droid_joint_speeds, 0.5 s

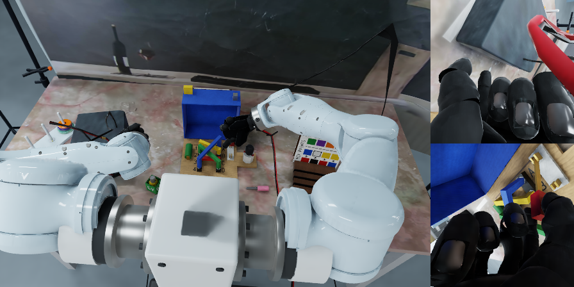R joints -19 -59 -9 -60 -102 -27 -53, 483 -71 96, 13 1 -99, 6 -100 0, 9, tips -21 -129 201, -1 -151 183, -7 -127 124, 12 -123 117, 18 -112 91. L joints 51 -28 -15 -129 86 23 -70, 370 255 149, 0 34 -94, 100 0 0, 22, tips -6 131 209, 9 150 197, 4 121 123, 13 120 110, 28 119 94. Camera -191 -32 915, 64 2 -77, 7 -100 3

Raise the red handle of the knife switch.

[0.05, -0.22, -0.03, 0.41, -0.02, -0.09, -0.26, 0.94, 0.000, 0.000, 0.000, 0.000, 0.000, 0.000, 0.000, 0.000, 0.000, 0.000, 0.000, 0.000, 0.000, 0.000, 0.000, 0.00, 0.00, 0.00, 0.00, 0.00, 0.00, 0.00, 0.73, 0.000, 0.000, 0.000, 0.000, 0.000, 0.000, 0.000, 0.000, 0.000, 0.000, 0.000, 0.000, 0.000, 0.000, 0.000]
